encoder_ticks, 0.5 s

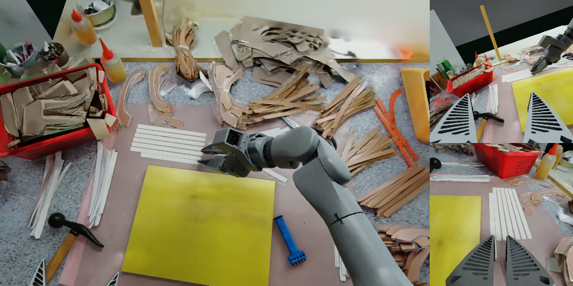R joints -33 -9 -42 -42 -4 -14 56, 682 70 24, 25 66 -70, 96 -24 11, 23. L joints 168 44 -24 -166 -26 20 35, 362 267 204, 93 2 -36, -9 -95 -29, 119. Camera 316 -8 834, 45 6 -89, 5 -100 -4
1669,1943,1567,1566,2005,1885,2686,23,3957,2554,1780,161,1747,2272,2446,119

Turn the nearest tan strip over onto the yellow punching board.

1662,1925,1574,1515,2007,1848,2698,23,3957,2554,1780,161,1747,2272,2446,119
